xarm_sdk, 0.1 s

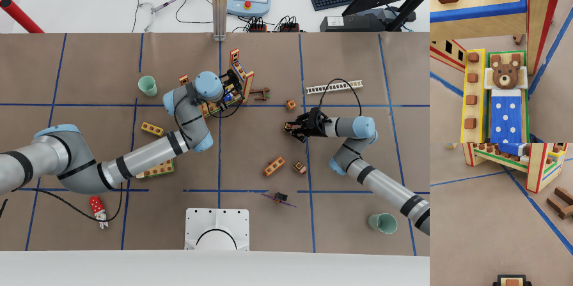R 481 -317 31, 24 67 -71, 94 -34 0, 31. L 584 -6 110, 26 -12 -96, -86 -48 -17, 45. Camera 143 -10 1103, 24 2 -97, 1 -100 -2
right.set_servo_cartesian([481.4, -317.4, 30.9, 180.0, -45.2, 69.9])
right.set_gripper_position(304)
left.set_servo_cartesian([583.9, -6.4, 109.8, -170.0, -13.0, -63.2])
left.set_gripper_position(433)

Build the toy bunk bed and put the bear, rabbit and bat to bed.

right.set_servo_cartesian([481.3, -318.1, 47.5, 180.0, -45.1, 70.0])
right.set_gripper_position(3)
left.set_servo_cartesian([543.0, -20.2, 139.5, -168.4, -10.0, -65.6])
left.set_gripper_position(435)
